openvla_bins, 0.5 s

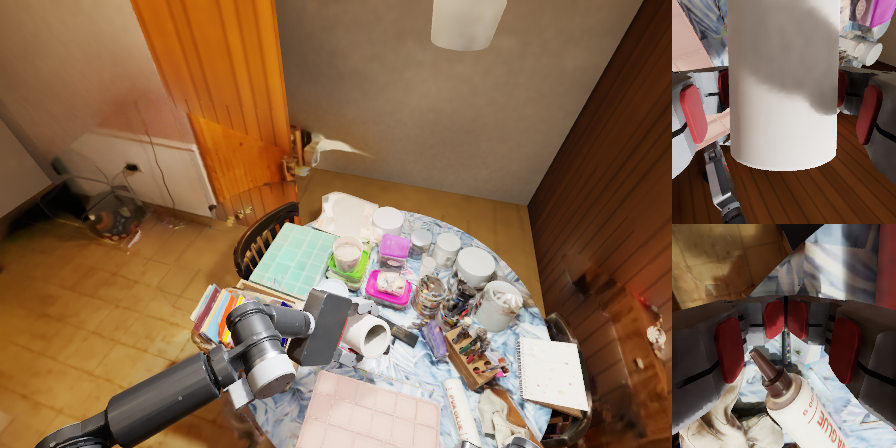R 333 684 844, 0 70 72, -88 -34 34, 11. L 74 277 818, 50 33 80, 38 -92 14, 86. Base. Camera 1089, -1 -70 -71

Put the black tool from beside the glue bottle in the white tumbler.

121 122 103 128 128 128 25 128 128 128 128 128 128 198 128 128 128
